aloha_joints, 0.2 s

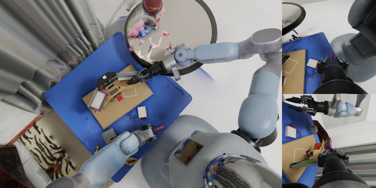R joints -12 27 -57 94 -32 28 26, 458 -71 232, 38 91 -15, 22 7 97, 19. L joints -30 -57 110 -116 -45 15 13, 202 -4 78, -21 -47 -86, -92 40 0, 32. Camera 267 52 1304, 10 -11 -99, -73 -69 0
[-0.517, -0.991, 1.913, -2.028, -0.786, 0.258, 0.219, 0.30, -0.213, 0.464, -0.998, 1.645, -0.564, 0.497, 0.448, 0.18]

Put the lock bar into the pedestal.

[-0.476, -1.009, 1.904, -2.003, -0.779, 0.259, 0.207, 0.31, -0.213, 0.464, -0.998, 1.645, -0.564, 0.497, 0.448, 0.19]
